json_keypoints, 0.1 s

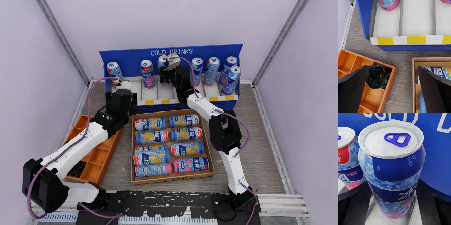R 613 22 244, 88 48 -2, 48 -88 0, 65. L 388 221 238, 87 24 -43, 15 -96 -24, 79. Camera -95 -21 892, 56 2 -83, 1 -100 -2
{"right": {"points": [507.1, -35.1, 246.1, 592.6, 59.1, 243.4, 632.8, -15.3, 243.8]}, "left": {"points": [283.7, 191.6, 289.6, 395.5, 173.4, 226.1, 380.6, 268.4, 250.2]}}

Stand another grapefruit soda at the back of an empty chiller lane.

{"right": {"points": [514.6, -30.2, 226.0, 609.7, 46.2, 227.0, 630.6, 7.5, 227.1]}, "left": {"points": [283.6, 191.6, 289.5, 395.5, 172.8, 225.9, 380.4, 269.1, 250.3]}}
